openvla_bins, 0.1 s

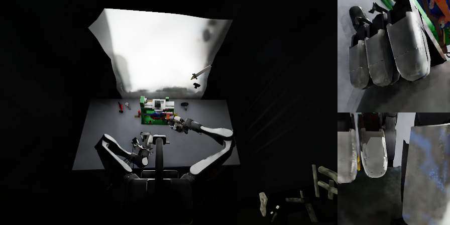R 17 48 1376, -48 -72 50, -12 -51 -85, 14, tips 40 94 67, 43 53 72, 26 76 4, 40 74 -8, 53 73 -26. L -237 191 1351, -62 3 79, 59 -64 49, 89, tips 30 -133 73, 32 -18 78, 20 -73 12, 33 -72 -2, 47 -71 -16. Camera 1301, 2 -51 -86

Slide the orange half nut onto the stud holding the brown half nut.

128 129 129 129 123 131 0 128 128 128 128 128 128 128 128 128 128 128 128 128 128 128 128 128 128 128 128 128 255 128 128 128 128 128 128 128 128 128 128 128 128 128 128 128
